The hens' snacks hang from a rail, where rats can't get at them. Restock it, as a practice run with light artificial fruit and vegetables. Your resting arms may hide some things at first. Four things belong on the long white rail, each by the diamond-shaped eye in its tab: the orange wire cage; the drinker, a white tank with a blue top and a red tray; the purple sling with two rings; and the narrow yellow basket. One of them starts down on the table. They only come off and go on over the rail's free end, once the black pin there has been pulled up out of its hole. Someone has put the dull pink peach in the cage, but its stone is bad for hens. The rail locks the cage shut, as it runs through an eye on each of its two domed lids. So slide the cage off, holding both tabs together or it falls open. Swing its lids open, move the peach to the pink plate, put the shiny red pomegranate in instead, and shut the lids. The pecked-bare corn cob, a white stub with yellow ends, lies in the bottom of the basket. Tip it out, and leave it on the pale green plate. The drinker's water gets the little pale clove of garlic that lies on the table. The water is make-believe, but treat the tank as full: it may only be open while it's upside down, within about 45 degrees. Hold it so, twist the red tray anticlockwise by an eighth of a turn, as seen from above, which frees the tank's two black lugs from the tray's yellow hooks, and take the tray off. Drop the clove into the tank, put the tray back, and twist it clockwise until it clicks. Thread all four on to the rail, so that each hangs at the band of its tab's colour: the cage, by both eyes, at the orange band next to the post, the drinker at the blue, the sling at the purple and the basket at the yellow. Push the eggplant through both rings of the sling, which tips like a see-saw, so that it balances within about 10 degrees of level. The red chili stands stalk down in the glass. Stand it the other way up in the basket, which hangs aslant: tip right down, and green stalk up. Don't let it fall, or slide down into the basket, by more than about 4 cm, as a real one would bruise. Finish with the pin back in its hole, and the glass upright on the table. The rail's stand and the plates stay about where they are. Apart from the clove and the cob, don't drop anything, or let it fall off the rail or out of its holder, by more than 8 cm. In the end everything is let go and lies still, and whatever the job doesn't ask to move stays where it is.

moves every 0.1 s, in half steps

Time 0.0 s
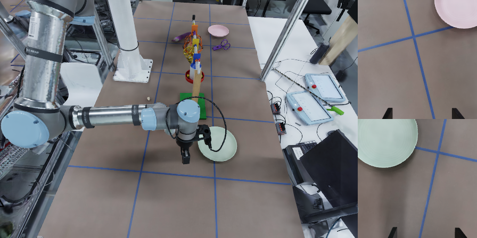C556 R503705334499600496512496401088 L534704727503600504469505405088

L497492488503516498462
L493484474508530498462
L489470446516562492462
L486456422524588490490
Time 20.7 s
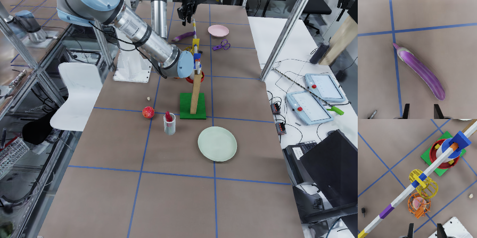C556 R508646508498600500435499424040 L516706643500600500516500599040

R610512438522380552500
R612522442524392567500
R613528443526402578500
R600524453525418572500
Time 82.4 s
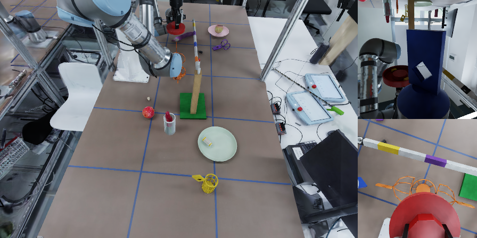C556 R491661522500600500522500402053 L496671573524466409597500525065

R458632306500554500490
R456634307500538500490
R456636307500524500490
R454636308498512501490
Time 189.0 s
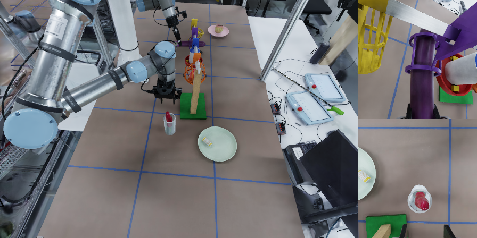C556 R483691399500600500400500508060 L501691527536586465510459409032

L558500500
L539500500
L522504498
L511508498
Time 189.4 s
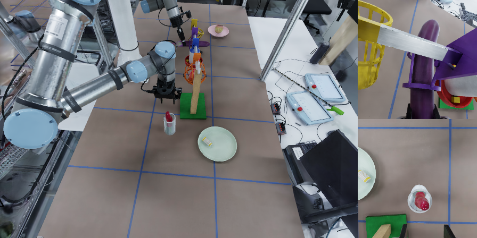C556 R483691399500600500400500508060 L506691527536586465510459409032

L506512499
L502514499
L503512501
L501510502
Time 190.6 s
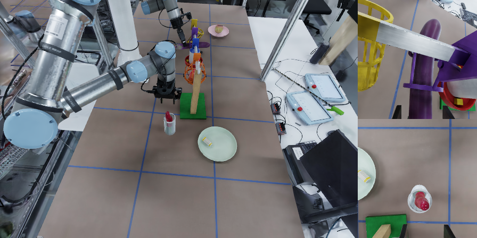C556 R483691399500600500400500508060 L507693527537586465510459409065

hold
hold
hold
hold
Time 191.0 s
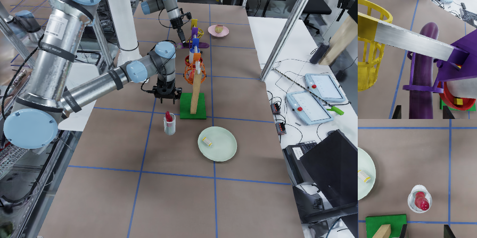C556 R483691399500600500400500508060 L507693526537586465510459409065

hold
hold
R499518494500514500500 L491478508
R497536488500528500500 L482458516
R495564480500548500500 L466420532497504499500
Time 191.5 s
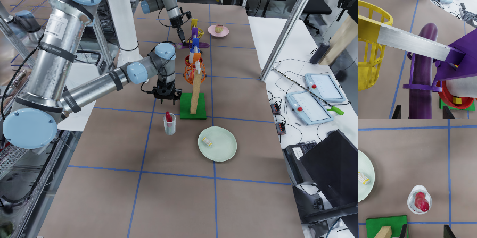C556 R483692399500600500401500510060 L507692527537586465510459409065

R493588474500562500500 L453392547495508499500
R494598478500552500500 L450382560481536488505
R494600483500538500500 L451382569468564477505
R497590490500522500500 L455388572458586462505
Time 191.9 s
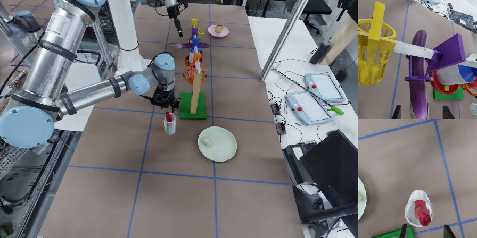C556 R483704396500600500406500533060 L501678533535582455497453412068

R499578494500512500500 L458390574451600450505
R498564497500506500500 L460394573450604437500
R499552498 L460396573448604426500
R499536498500502500460 L460398573449598416500
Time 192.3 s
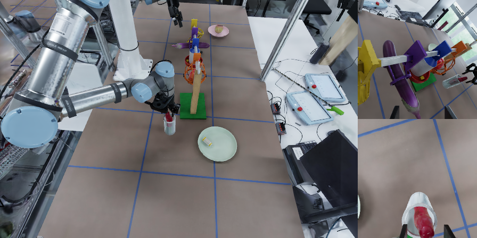C556 R482712396500600500407500537060 L496667540527565429456443430071

R500524500500500500460 L461404575448594410500
R500514500500500500460 L463410574449588404500
R500506500 L463412574451584399500
R500502500500500500460 L467422569453574400500
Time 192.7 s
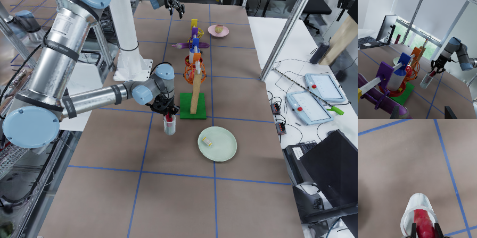C556 R482714395500600500407500537032 L492655548515539409416456468071

R501500502500500500468 L469430565456566403500
R501500502500500500476 L475444552463550419500
R501500502500500500476 L479456543471540436500
R500500500500500500476 L487472529480526456500
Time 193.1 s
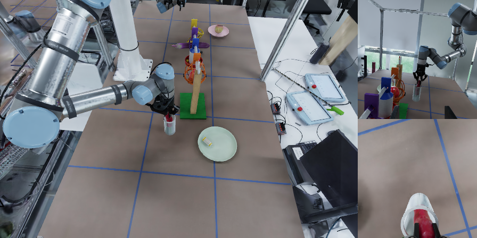C556 R482714396500600500407500537024 L488647555500518402400491499071

R500500500 L492484519489516474500
L497492511493508485500
L499496505496504493500
hold
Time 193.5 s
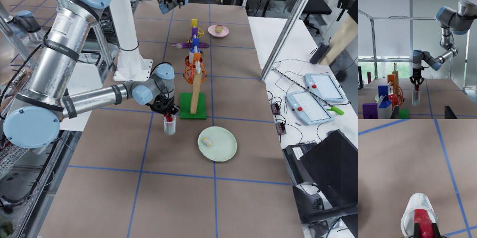C556 R482714396500600500407500537024 L487645557496514401400499504071

hold
hold
hold
hold
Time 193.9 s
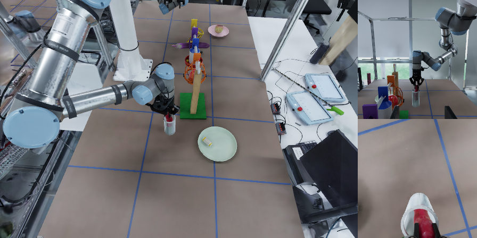C556 R482714396500600500407500537024 L487645557496514401400500504071

hold
R498472501
R498446501
R498406501
R500376500
R500356500
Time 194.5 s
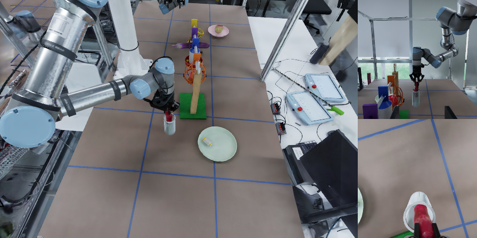C556 R482705396500600500407500537024 L488645557496514401400500504071

R500344500
R498338501
R498334501
R497330507501494497490
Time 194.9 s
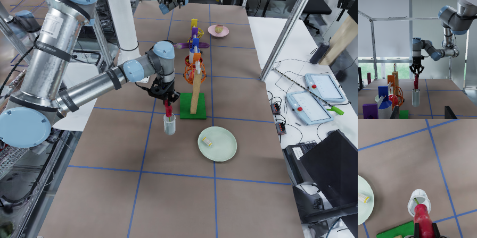C556 R482686396500600500407500537024 L488645557496514401400500504071

R495328515502488496490
R489346539506452487490
R484364563510420478490
R482386579514390468490
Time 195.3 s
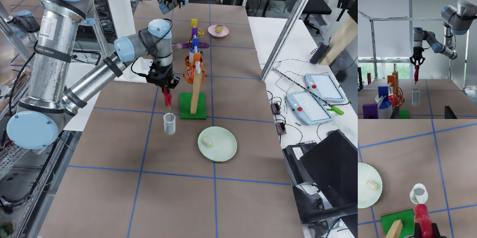C556 R482667399504600503402503521024 L488645557496514401400500504071

R483404588514372461490
R483414592513362455490
R483422592511356452490
R484426594508356448490
